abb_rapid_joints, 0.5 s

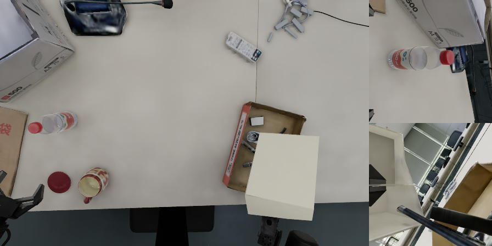R joints -13 -93 83 -141 156 9 80, 280 -325 213, 98 -13 -14, 4 85 -52, 3. L joints 48 18 55 -138 21 39 -52, 251 441 200, 74 -28 -61, -36 -93 -1, 107. Camera 498 -3 877, -13 -4 -99, 2 -100 4
T_ROB_R: MoveAbsJ [-12.8,-93.0,83.5,-140.8,156.1,8.7,80.3], vmax, fine, tool0;
T_ROB_R: g_MoveTo 2.6;
T_ROB_L: MoveAbsJ [48.3,17.6,55.3,-138.3,20.7,39.2,-52.2], vmax, fine, tool0;
T_ROB_L: g_MoveTo 106.6;

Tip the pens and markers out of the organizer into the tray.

T_ROB_R: MoveAbsJ [-12.3,-92.1,84.1,-139.6,158.4,10.5,82.2], vmax, fine, tool0;
T_ROB_R: g_MoveTo 0.0;
